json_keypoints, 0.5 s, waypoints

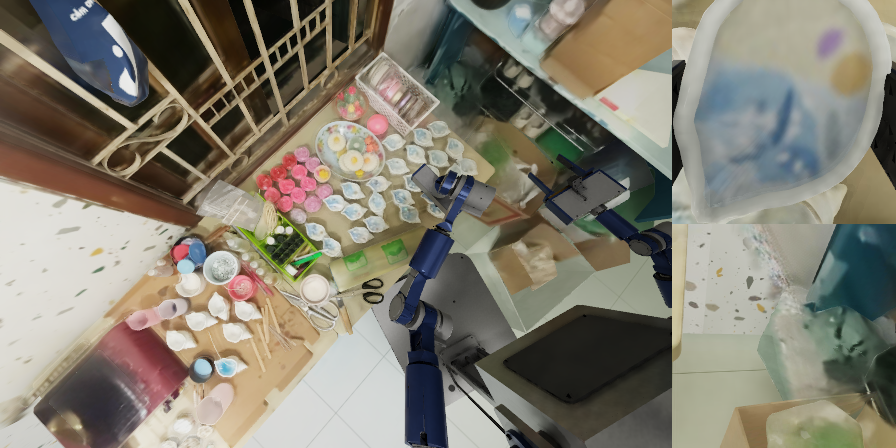R 387 -405 116, 92 -1 -39, 10 -96 27, 86. L 473 -55 86, 2 -29 -96, -97 -24 5, 55. Camera 423 316 913, 13 -7 -99, -45 -89 0
{"right": {"points": [276.7, -404.2, 163.1, 381.7, -354.5, 102.2, 392.7, -456.0, 130.6]}, "left": {"points": [469.7, -20.4, 201.3, 436.5, -63.9, 88.2, 508.7, -45.8, 84.6]}}

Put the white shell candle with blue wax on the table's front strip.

{"right": {"points": [276.7, -404.2, 162.8, 381.7, -354.5, 102.0, 392.7, -456.1, 130.2]}, "left": {"points": [422.0, -108.0, 207.4, 398.2, -152.0, 93.0, 463.6, -130.7, 91.9]}}
